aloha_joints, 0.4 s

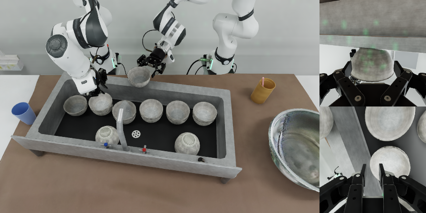R joints 47 -5 -38 -119 9 100 -55, 443 -285 186, -30 17 -94, 83 -44 -35, 25. L joints -30 3 -49 -147 129 114 24, 308 -104 153, 87 -49 -9, 49 87 -1, 87. Camera 1046 -44 895, -58 2 -81, 1 100 2
[-0.518, 0.055, -0.850, -2.563, 2.254, 1.984, 0.425, 0.99, 0.814, -0.082, -0.666, -2.081, 0.165, 1.747, -0.963, 0.29]

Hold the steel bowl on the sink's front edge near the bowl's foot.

[-0.514, 0.147, -0.829, -2.516, 2.290, 1.953, 0.446, 0.99, 0.760, 0.000, -0.730, -2.071, 0.133, 1.784, -1.118, 0.30]
